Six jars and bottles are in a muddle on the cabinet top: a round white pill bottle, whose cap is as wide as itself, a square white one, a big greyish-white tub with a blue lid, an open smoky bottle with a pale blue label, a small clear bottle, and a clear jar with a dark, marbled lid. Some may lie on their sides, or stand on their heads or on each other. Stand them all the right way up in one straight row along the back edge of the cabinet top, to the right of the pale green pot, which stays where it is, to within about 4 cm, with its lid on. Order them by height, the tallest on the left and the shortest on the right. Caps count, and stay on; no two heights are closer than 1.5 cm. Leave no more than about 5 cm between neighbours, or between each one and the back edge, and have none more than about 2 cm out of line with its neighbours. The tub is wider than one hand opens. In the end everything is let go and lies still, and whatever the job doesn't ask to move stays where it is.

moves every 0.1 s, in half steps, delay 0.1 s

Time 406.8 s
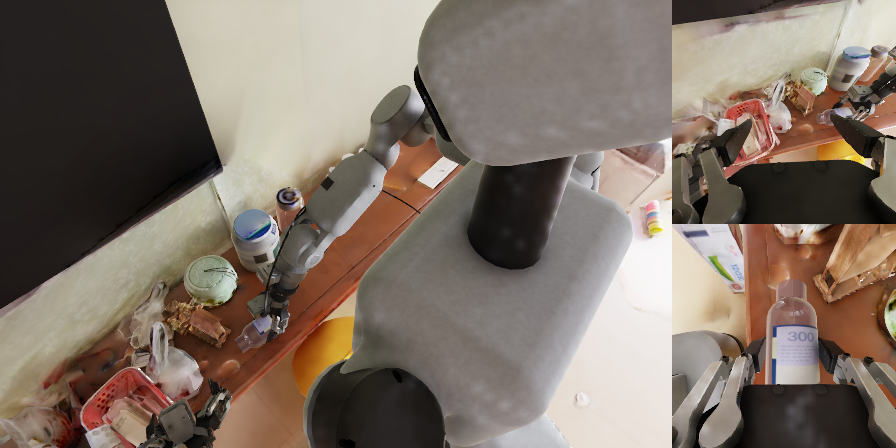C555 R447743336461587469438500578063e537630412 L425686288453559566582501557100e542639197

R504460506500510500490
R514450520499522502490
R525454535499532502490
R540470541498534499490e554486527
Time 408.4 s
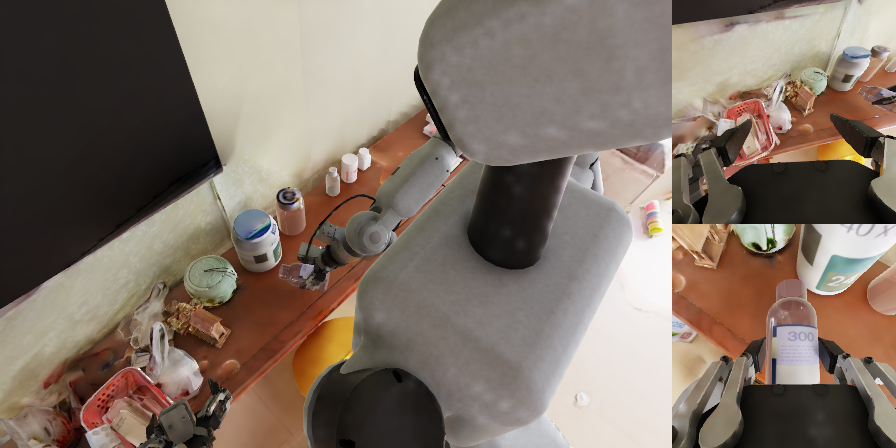C555 R475733373452587512524499597063e575632420 L425686288453559566582501557100e542639197

R543500551499536502490e552514488
R544504553500536500490
R540506547498534499490
R524504533500522500490
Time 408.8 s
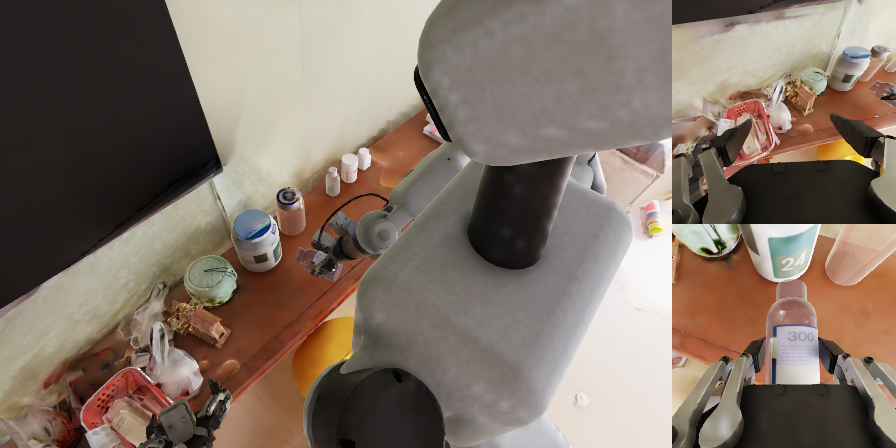C555 R484734383456587524548500588063e583634419 L425686288453559566582501557100e542639197

R518510524500518500490
R521514528500520500490
R521516529500520500490e520516488
R517512524502516501490e517514489
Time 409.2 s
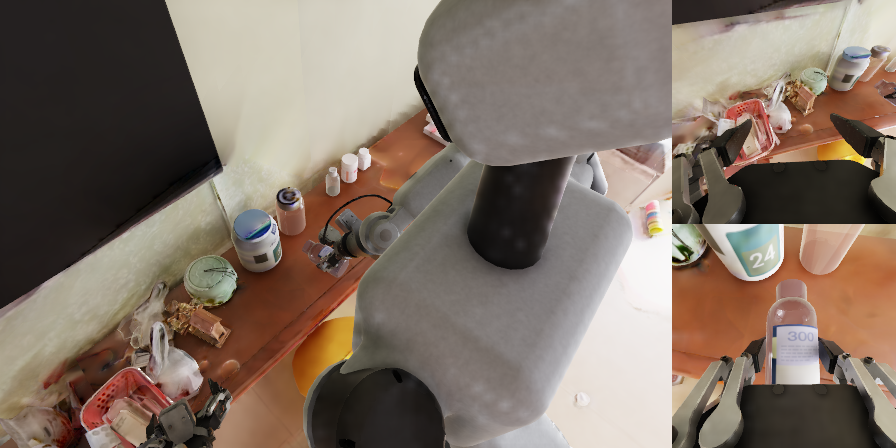C555 R488736388460587529560500580063e586635417 L425686288453559566582501557100e542639197

R509514516502514501490
R505516510500510500490
R500514504500508500490
R502512505500508500490
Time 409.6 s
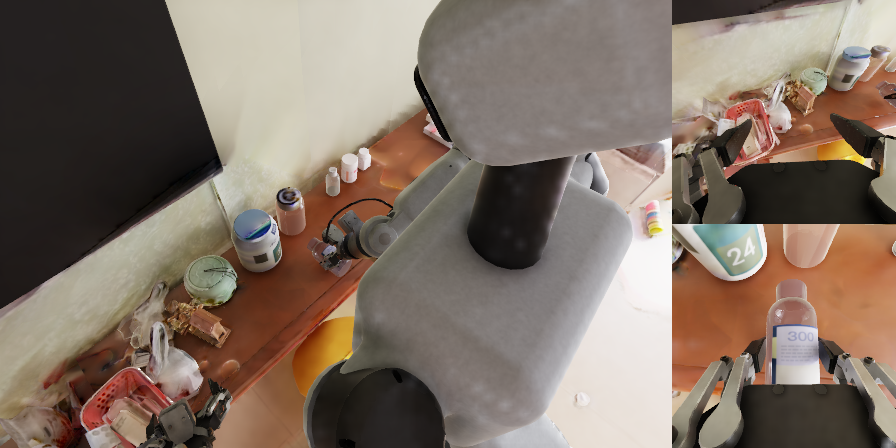C555 R490739391463587533566500575063e587638416 L425686288453559566582501557100e542639197

R499510504499508502490
R500510506500508500490
R500512504500508500490
R499508504499506502490
